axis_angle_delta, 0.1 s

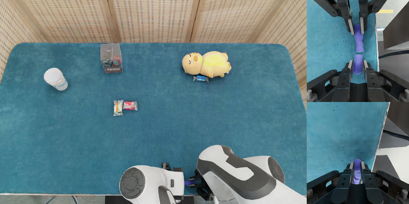R 253 -186 38, -9 48 -87, -100 -3 9, 12. L 253 -101 36, 0 -34 -94, -100 2 -1, 18. Camera 255 -50 858, 36 2 -93, 1 -100 -2

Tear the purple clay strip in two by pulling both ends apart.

right position: 1.5 0.4 1.6; rotation: 0.44 -0.36 -0.82 2.4; gripper: 0.0
left position: 0.8 3.5 1.6; rotation: -0.27 0.75 0.61 1.0; gripper: 0.0
